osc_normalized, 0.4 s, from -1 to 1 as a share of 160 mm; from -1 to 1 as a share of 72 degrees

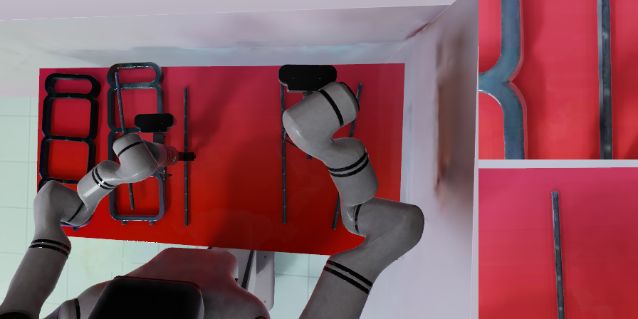R 368 -245 165, 1 0 -100, -1 -100 0, 41. L 304 92 18, -1 0 -100, 3 -100 0, 27. Camera 301 -181 858, 0 12 -99, 3 -99 -12

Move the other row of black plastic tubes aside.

[0.000, 0.000, 0.000, 0.000, 0.000, 0.000, -0.29, 0.099, 0.402, 0.276, -0.002, -0.004, 0.030, 0.13]
